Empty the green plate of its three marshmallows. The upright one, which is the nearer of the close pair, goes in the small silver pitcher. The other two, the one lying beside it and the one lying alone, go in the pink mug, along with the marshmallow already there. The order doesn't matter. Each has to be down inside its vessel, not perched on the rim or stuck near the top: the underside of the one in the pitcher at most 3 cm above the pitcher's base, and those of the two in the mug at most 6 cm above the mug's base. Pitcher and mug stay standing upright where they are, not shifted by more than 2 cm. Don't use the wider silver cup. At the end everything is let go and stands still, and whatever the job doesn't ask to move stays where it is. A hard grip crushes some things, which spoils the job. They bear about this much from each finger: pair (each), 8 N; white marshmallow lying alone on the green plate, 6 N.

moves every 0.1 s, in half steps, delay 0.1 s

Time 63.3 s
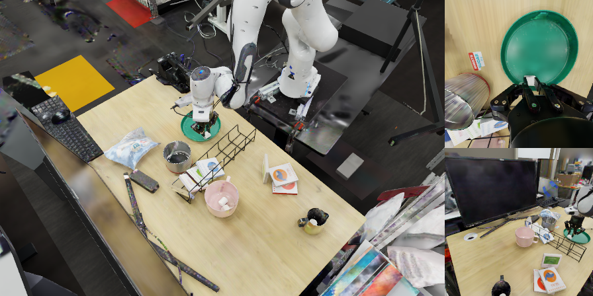C555 R480781466501600500577500564024e543626499

R492512496
R494492496
R498472498
R502440500
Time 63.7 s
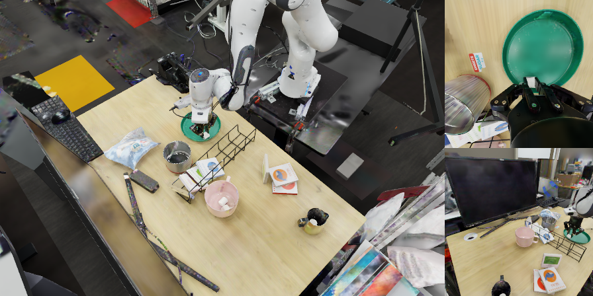C555 R479783466500600500577500564024e542627499

R508412504
R514404509
R519404513
R523430517
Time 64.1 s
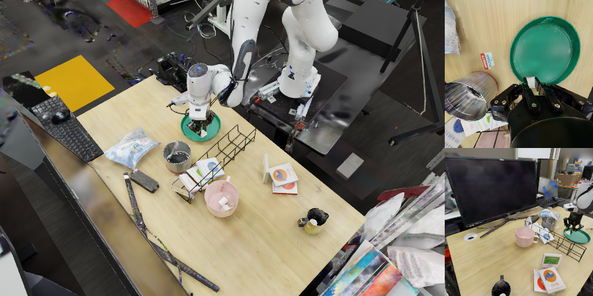C555 R477775464499600498577502564024e545624501

R527454522506500496500
R529474522506500496500
R527484522506500496500
R525486521506500496500
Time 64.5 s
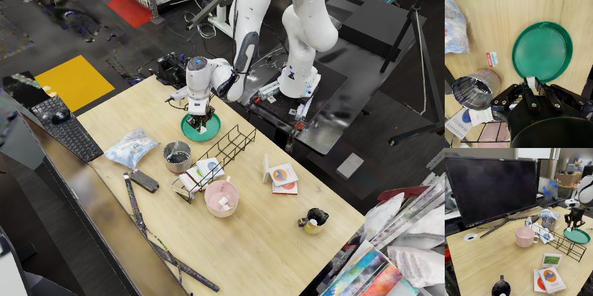C555 R477769464499600497577503564024e549621503

R523484519506500496500
R519484515
R514484509
R510490505
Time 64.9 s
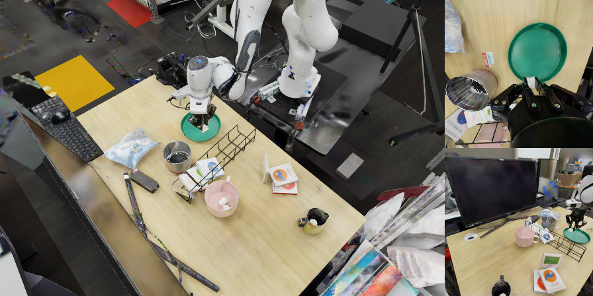C555 R479769466500600500576500565024e550620504

R504496502
hold
R498504500
R496504498
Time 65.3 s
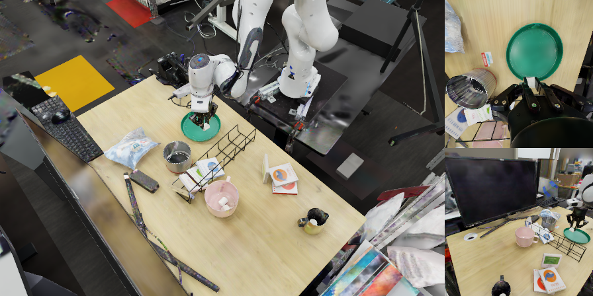C555 R480767466500600500577500564024e551619505

R496504498
R496504498
R496504498
R496504498
R496504498
R496504498
R496504498
R496504498
R496502498
R496502498
R496500498
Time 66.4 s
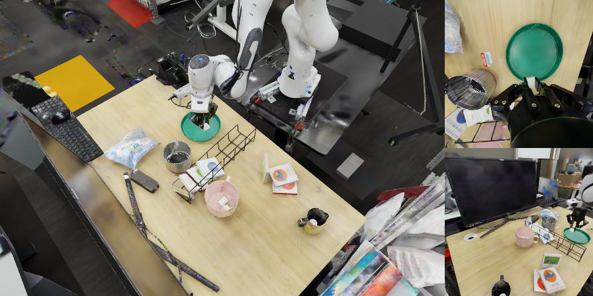C555 R480768466501600500577499564024e551619505

hold
hold
hold
hold
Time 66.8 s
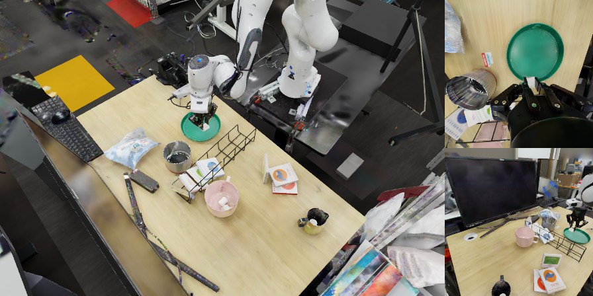C555 R480767466500600500577500564024e551619505

hold
R500486500
R500474498
R502446492500496500500
R507422484
R514402465500492500500
R521394449500492500500
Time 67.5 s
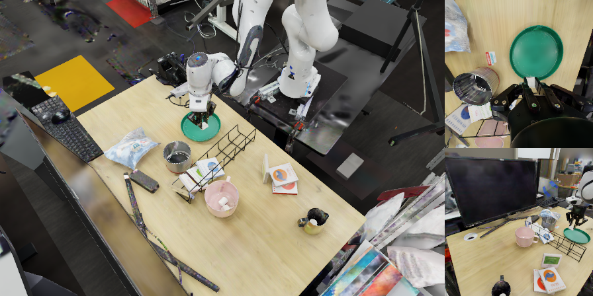C555 R478762464500600501575500566024e553618506

R526408433500490498500
R528424426500490498500
R527446419500490498500
R525462417500490498500
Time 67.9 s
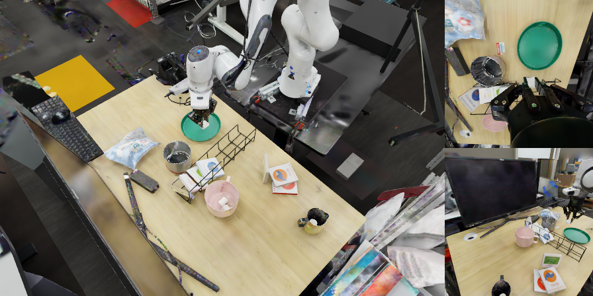C555 R481750454500600500572500570024e559615508

R523474415500490498500
R521482413502490498500
R517492411502490498500
R515500409502488498500
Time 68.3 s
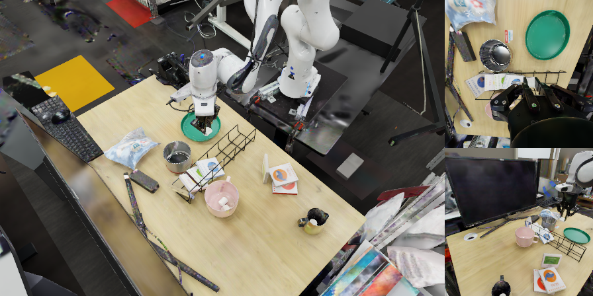C555 R484745441500600499568501574024e560615506

R513504407502488498500
R513506407502488498500
R514504405502490498500
R514504405502490498500
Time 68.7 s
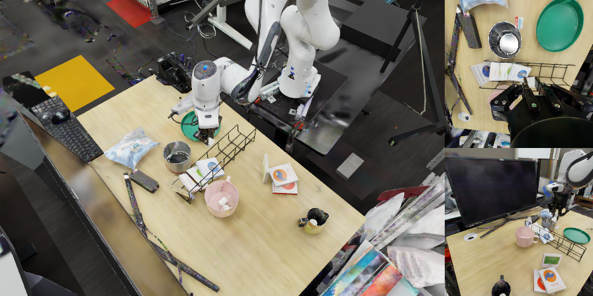C555 R487745427499600499563501578024e558618501

R514504403502490498500
R512504403502490498500
R512504403502490498500
R512506403502490498500
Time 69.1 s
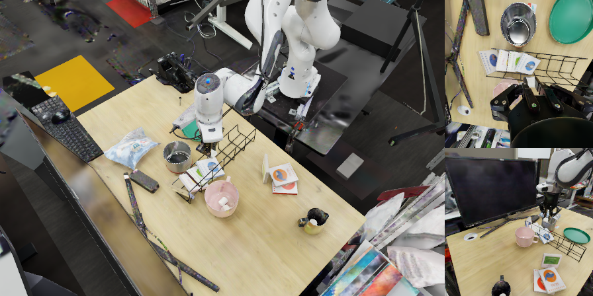C555 R489745414499600499558501581024e556621494

R512508403502490498500
R514512403502490498500
R514520403502492498500
R512528403502492498500
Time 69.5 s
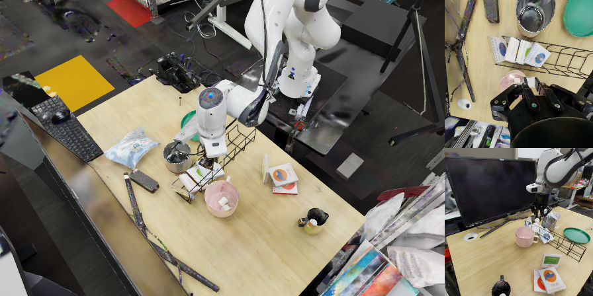C555 R491745400499600500554501584024e554627488

R511538412502494498500
R509546420
R506558438
R503566450
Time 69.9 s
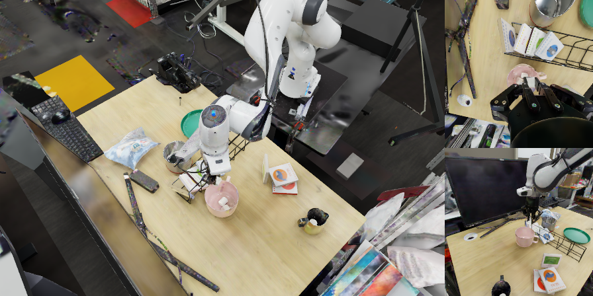C555 R493750388499600500551500586024e551634480

R502572466
R499576476
R499576480
R497576482
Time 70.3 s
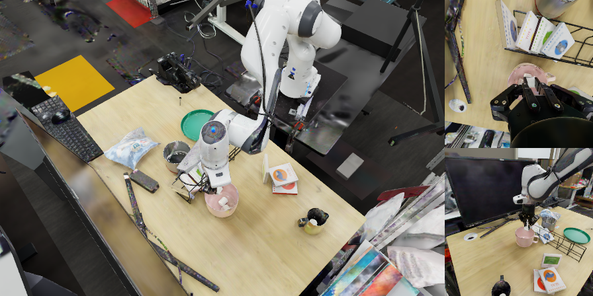C555 R494761385501600502551498586024e549640475

R497566482
R497556482
R497542482
R497532482
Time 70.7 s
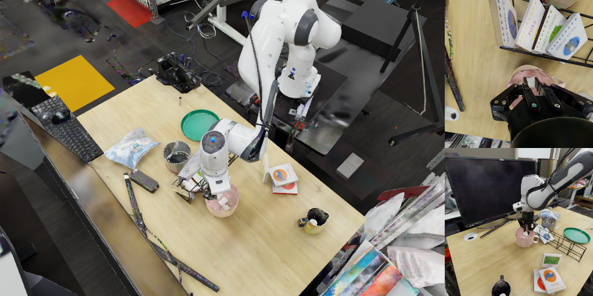C555 R494771385501600503551497586024e547646472

R499522484
R499514484
R499508486496498502509
R499506486496498502509
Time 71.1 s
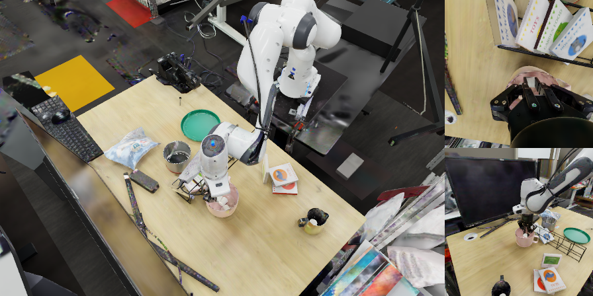C555 R494774385501600503551497586026e546648471

R499504486496498502506
R501504486
R501504486
R501504486
